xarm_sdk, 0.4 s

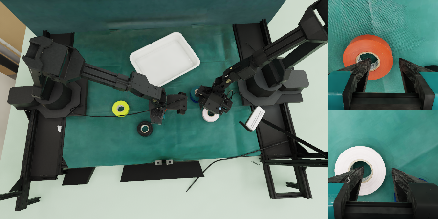R -103 -210 28, -32 22 -92, 58 81 -1, 41. L -95 9 27, -1 -1 -100, -99 15 1, 42. Camera -315 -11 807, 28 -1 -96, -6 -100 -1
right.set_servo_cartesian([-103.0, -209.7, 28.2, -179.6, -23.0, 144.4])
right.set_gripper_position(524)
left.set_servo_cartesian([-95.3, 8.5, 27.4, 179.5, -0.9, -98.4])
left.set_gripper_position(536)

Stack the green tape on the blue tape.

right.set_servo_cartesian([-105.7, -209.0, 18.1, -179.3, -22.7, 144.6])
right.set_gripper_position(527)
left.set_servo_cartesian([-95.0, 9.6, 16.2, 179.9, -0.3, -98.4])
